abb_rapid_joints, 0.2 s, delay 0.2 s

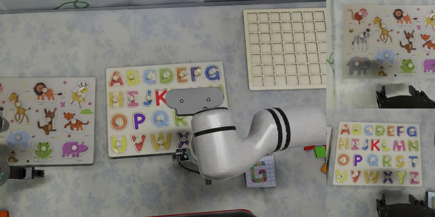R joints 64 103 -135 -106 -116 -99 274, 207 -65 89, 0 -1 -100, -1 -100 1, 64. L joints -10 -70 115 114 119 85 -216, 200 328 53, -1 0 -100, -6 -100 0, 64. Camera 158 11 867, 20 -2 -98, -8 -100 0
T_ROB_R: MoveAbsJ [64.2,102.7,-134.9,-106.3,-115.8,-98.6,274.0], vmax, fine, tool0;
T_ROB_R: g_MoveTo 64.2;
T_ROB_L: MoveAbsJ [-9.5,-70.2,115.1,114.0,119.4,85.2,-216.2], vmax, fine, tool0;
T_ROB_L: g_MoveTo 64.2;

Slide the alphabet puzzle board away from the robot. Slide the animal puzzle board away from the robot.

T_ROB_R: MoveAbsJ [66.5,109.0,-137.6,-99.4,-119.3,-95.7,274.2], vmax, fine, tool0;
T_ROB_L: MoveAbsJ [-9.5,-70.3,115.1,114.1,119.5,85.2,-216.3], vmax, fine, tool0;
